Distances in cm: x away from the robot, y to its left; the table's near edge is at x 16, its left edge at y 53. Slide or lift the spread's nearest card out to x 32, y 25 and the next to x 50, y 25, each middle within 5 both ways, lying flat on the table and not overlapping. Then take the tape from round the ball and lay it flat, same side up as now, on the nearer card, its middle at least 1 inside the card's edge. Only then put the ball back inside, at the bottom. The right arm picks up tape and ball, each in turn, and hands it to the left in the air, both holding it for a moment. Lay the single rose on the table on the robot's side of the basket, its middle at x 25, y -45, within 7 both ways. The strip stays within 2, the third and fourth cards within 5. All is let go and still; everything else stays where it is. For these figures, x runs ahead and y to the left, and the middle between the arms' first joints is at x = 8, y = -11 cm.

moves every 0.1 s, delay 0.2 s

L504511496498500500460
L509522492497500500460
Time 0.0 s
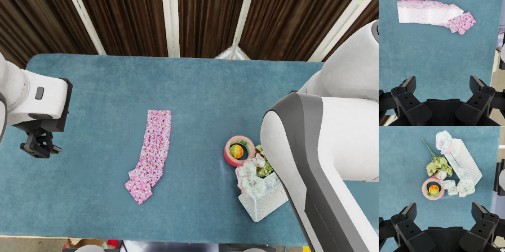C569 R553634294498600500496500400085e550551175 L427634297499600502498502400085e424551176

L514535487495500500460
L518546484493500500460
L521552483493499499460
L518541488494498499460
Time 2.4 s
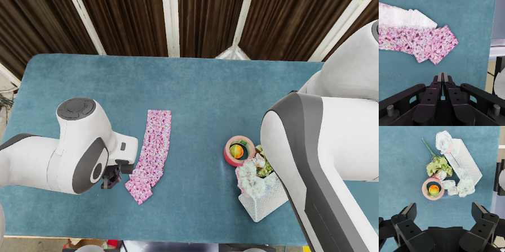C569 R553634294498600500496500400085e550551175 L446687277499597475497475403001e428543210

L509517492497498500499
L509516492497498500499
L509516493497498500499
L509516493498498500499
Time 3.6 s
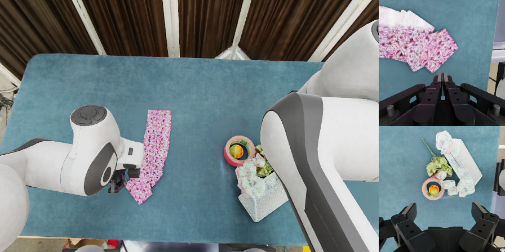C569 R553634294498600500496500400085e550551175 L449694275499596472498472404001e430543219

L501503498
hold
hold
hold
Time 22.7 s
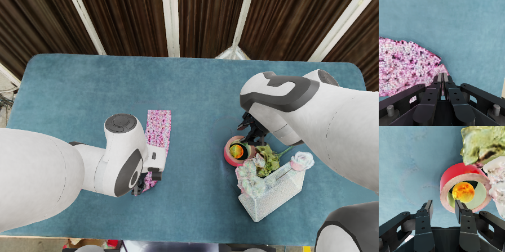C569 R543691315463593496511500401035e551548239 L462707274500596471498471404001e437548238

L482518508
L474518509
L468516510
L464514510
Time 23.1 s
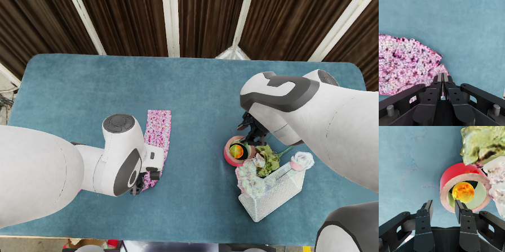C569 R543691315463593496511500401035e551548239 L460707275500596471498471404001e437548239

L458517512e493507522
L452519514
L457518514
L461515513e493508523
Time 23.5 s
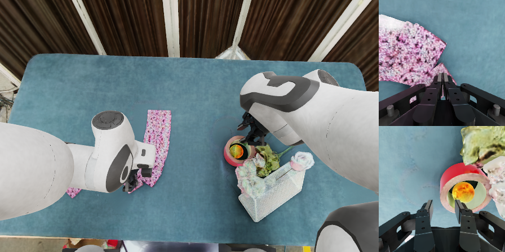C569 R543691315463593496511500401035e551548239 L454707277501596471499471404001e435548239

L458517517500502502499
L461517518
L466517522
L467516524
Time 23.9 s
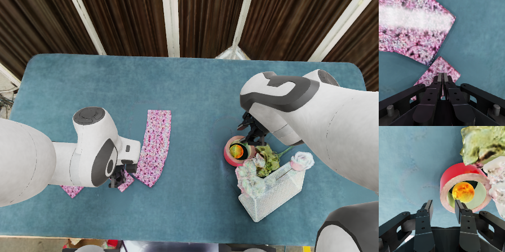C569 R543691315463593496511500401035e551548239 L443708280502596471499471404001e432548241

L467518528
L467518530
L466519530499502502499
L465519530498502503499
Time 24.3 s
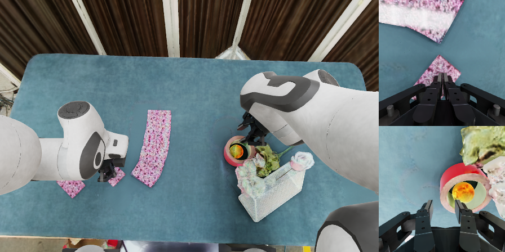C569 R543691315463593496511500401035e551548239 L435708285502596472499472404001e430549243

L464521529498502503499
L464522529497501503499
L464523529497501502499
L463524529497502502499
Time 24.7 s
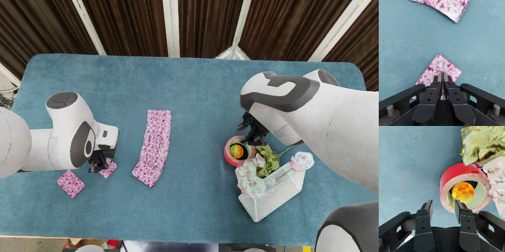C569 R543691315463593496511500401035e551548239 L427708292502596473499473404001e428550246

L461522529498502503499
L460519529498502503499
L460520529497502503499
L461520529497502503499
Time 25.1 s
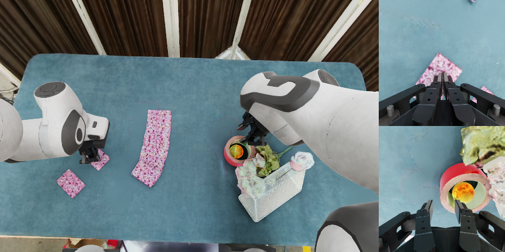C569 R543691315463593496511500401035e551548239 L419708299502596473499473404001e426552250

L462520529497502503499
L462522529497502503499
L462522528497502503499
L464524527497502503499
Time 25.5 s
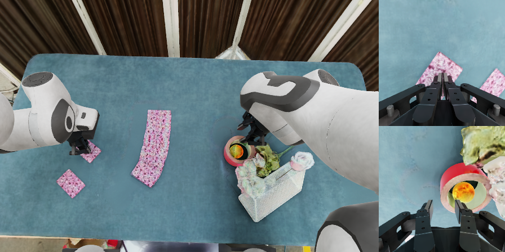C569 R543691316463593496511500401035e551548239 L411708306502596473500473404001e424554254

L470526522498502503499
L473526519498503503499
L475523517497503503499
L476522515497503503499
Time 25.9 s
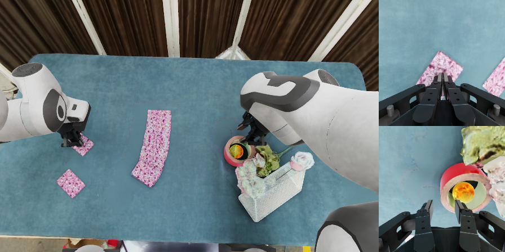C569 R543691316463593496511500401035e551548239 L404708312502596473500473404001e422556257

L477522515497502503499
L478523514498502503499
L479525513498502503499
L480525512498502503499
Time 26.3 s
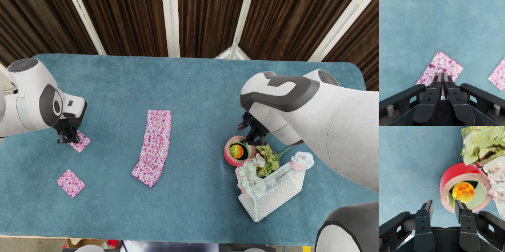C569 R543691316463593496511500401035e551548239 L400708315502596473499473404001e421557259

L480525512497502503499
L482523510497502503499
L484523509497502503499
L486522507498502503499
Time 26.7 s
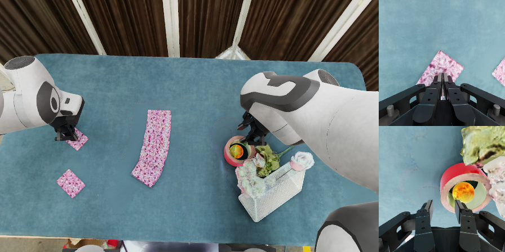C569 R543691316463593496511500401035e551548239 L398708317502596473499473404001e420558260

L487523506498502503499
L487522505498502503499
L500500500500500500499
hold
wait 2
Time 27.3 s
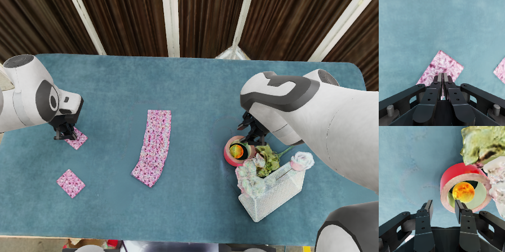C569 R543691316463593496511500401035e551548239 L397708317502596473500473404001e420558260

L500503498
L500503498
L500503499
L500502500
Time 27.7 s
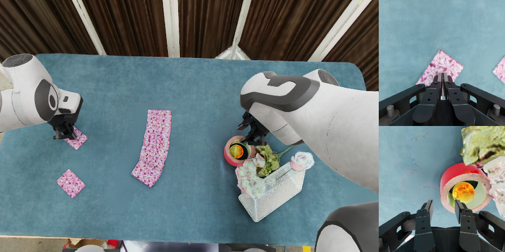C569 R543691316463593496511500401035e551548239 L397707317502596473500473404001e420558260

L500502501
L499502501
L499502501
L498502501
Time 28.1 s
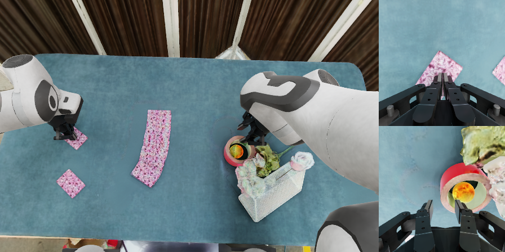C569 R543691316463593496511500401035e551548239 L398708317503596473500473404001e419558260

L498502501
L498502501
L499502501
L499502501
L499502501
L499502501
L499502501
L499501502
L499501502
L499500502
L499500502
L499500502
L500500502
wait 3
R499507500 L500492501501500498499
R498514500 L500483501501500496499
R498518501 L503469500502499493499
R500520502 L508455497503499489499
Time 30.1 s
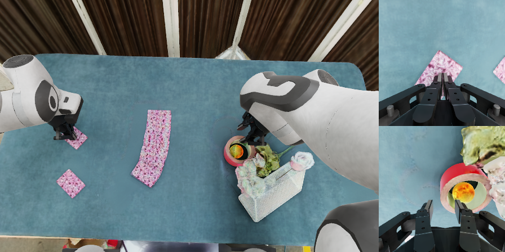C569 R543692315463593496511500401035e550548240 L397708317502596473500473404001e419558260

R501516503 L511455496503500489499
R501514503 L519450492504500487499
R501513504 L527450489505500485499
R501510503 L529457486504500486499
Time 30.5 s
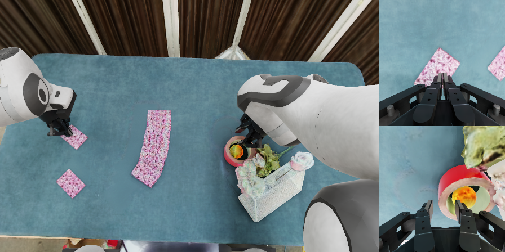C569 R543697315463593495511499401035e550550244 L396700319507597475500475403001e418555255

R501507503 L537461482505500485534
R502504503 L543464479505500485534
R501501503 L541470478505500486534
R501501502 L545473477505500486522
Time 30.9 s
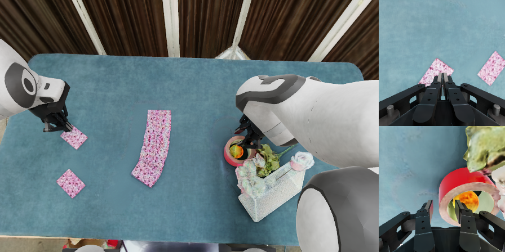C569 R543700315462593494511499401035e549551247 L402689319518596478499478402007e419551247

R501501502 L548474476505500486510
R501501502 L544477477504501487500
L547476476505501487500
L550475477505501487500
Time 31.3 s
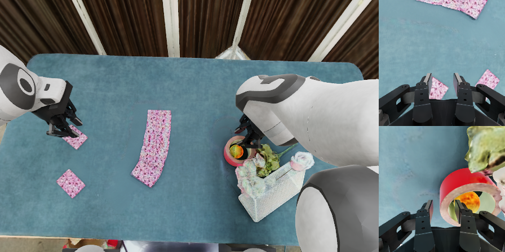C569 R543700316463593495511499401035e549551247 L412684316528594482499481402035e420547239

L546477478505501488500
L549476477505501487500
L551476477506500487500
L546478478506501488500
